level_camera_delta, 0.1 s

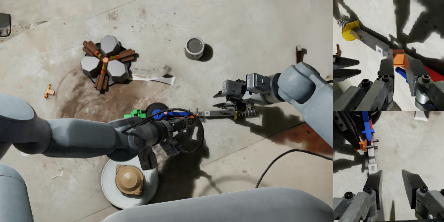R 151 1142 269, -58 81 5, 9 1 100, 28. L 79 1173 215, 66 68 32, -71 70 -4, 14. Camera 1204, 0 98 20, 100 0 0

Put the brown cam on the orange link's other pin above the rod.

R505494530500516504501 L500500500500500500486
